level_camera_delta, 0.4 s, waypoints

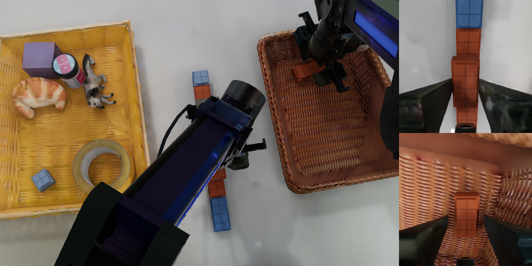R 228 769 342, 1 100 -2, -33 2 94, 47. L 30 751 143, 0 100 0, -99 0 -15, 31. Camera 802, 0 97 26, 100 0 0

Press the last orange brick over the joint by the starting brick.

R500508502501500500488 L498506500499500501469
